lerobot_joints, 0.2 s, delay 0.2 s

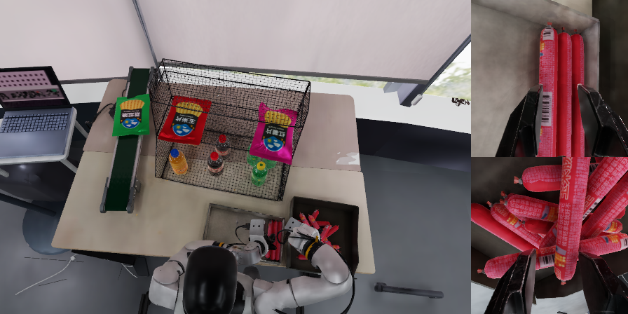R joints 60 -121 -48 -31 53 72 23, 184 -324 77, 4 -42 -91, 82 -51 27, 32. L joints -47 -7 -73 -2 -93 -6 79, 201 -169 41, 52 -44 -73, -9 -88 47, 27. Camera -10 -43 1113, 44 1 -90, 5 -100 1
{"right_j1.pos": 59.8, "right_j2.pos": -120.5, "right_j3.pos": -47.9, "right_j4.pos": -30.7, "right_j5.pos": 53.0, "right_j6.pos": 71.6, "right_j7.pos": 23.0, "right_grip.pos": 39, "left_j1.pos": -46.8, "left_j2.pos": -7.3, "left_j3.pos": -72.8, "left_j4.pos": -2.2, "left_j5.pos": -93.0, "left_j6.pos": -6.3, "left_j7.pos": 79.0, "left_grip.pos": 33}

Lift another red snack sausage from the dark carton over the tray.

{"right_j1.pos": 61.3, "right_j2.pos": -121.0, "right_j3.pos": -47.8, "right_j4.pos": -28.5, "right_j5.pos": 53.7, "right_j6.pos": 69.1, "right_j7.pos": 20.8, "right_grip.pos": 4, "left_j1.pos": -46.1, "left_j2.pos": 1.2, "left_j3.pos": -72.2, "left_j4.pos": -15.0, "left_j5.pos": -91.8, "left_j6.pos": -6.0, "left_j7.pos": 72.9, "left_grip.pos": 47}
